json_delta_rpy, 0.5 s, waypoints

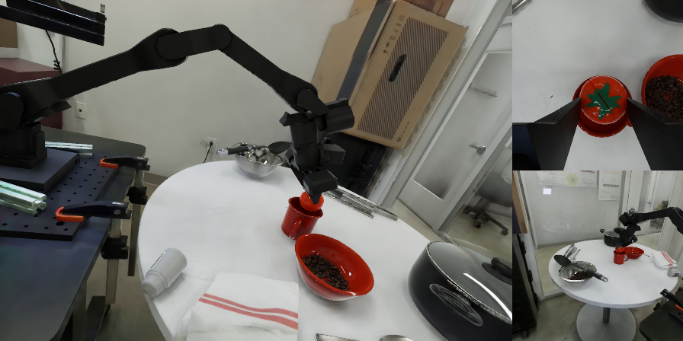R 603 -30 119, 48 -2 -88, -5 -100 0, 50. Camera 273 -514 359, 31 87 -37, 93 -21 29

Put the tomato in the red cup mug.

{"arm": {"position": {"x": -0.9, "y": -0.4, "z": -14.6}, "rotation": {"roll": -0.2, "pitch": 1.3, "yaw": 0.1}, "grip": 0.52}}
